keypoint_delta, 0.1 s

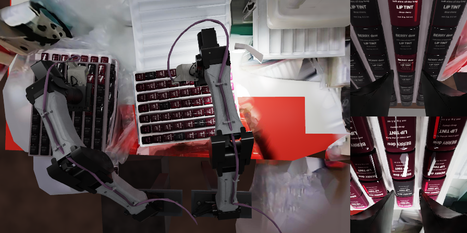R 101 814 182, -1 100 2, -12 -2 99, 35. L -388 797 62, -2 100 2, 100 2 -4, 38. Camera 939, -6 100 4, 100 6 0

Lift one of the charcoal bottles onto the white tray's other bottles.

R499515501502498495503502486 L500500500496500500505500499
